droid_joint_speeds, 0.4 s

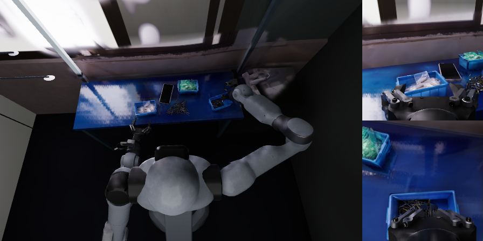R joints 39 28 -91 91 107 -41 8, 575 -335 65, 41 13 -90, 28 -96 -1, 6. L joints 101 -77 -34 -130 -10 15 2, 416 205 106, 95 -16 -25, -17 -98 -1, 90. Camera -39 -19 1201, 37 -2 -93, -4 -100 0

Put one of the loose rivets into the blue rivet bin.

[0.04, 0.05, -0.22, -0.11, -0.13, 0.14, -0.22, 1.00, 0.00, 0.00, 0.00, 0.00, 0.00, 0.00, 0.00, 0.00]
